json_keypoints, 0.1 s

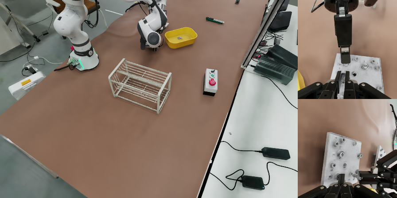R 339 -143 56, -34 69 -64, -28 58 77, 0. L 322 -93 73, 24 -65 -72, -94 -35 1, 11. Camera 861 -1133 869, -30 51 -81, 87 50 -1
{"right": {"points": [379.3, -225.3, 132.9, 341.8, -148.4, 48.2, 336.2, -136.8, 63.5]}, "left": {"points": [293.4, -14.7, 159.4, 307.2, -98.4, 73.1, 336.6, -87.4, 72.7]}}

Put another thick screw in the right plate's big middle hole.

{"right": {"points": [378.8, -226.2, 131.3, 341.3, -149.7, 46.1, 335.7, -138.0, 61.6]}, "left": {"points": [292.0, -18.2, 158.7, 311.1, -100.1, 72.6, 330.1, -92.9, 72.4]}}
